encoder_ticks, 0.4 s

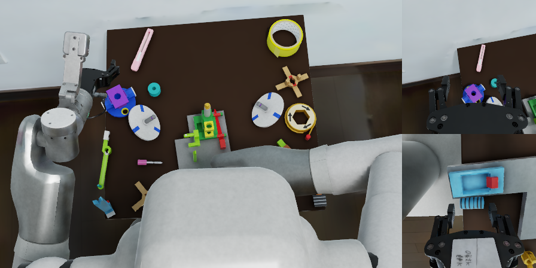R joints 48 22 -109 -98 46 60 -3, 190 -5 34, -1 13 -99, 100 2 -1, 51. L joints 7 21 3 -125 -28 61 10, 463 238 305, 80 -8 -59, -12 -99 -2, 70. Camera 10 23 1291, 28 -1 -96, -3 -100 0
2594,2299,810,936,2570,2727,2011,51,2124,2283,2077,627,1726,2743,2162,70

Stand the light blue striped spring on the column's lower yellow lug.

2590,2285,796,968,2565,2705,2014,52,2124,2283,2077,627,1726,2743,2162,70
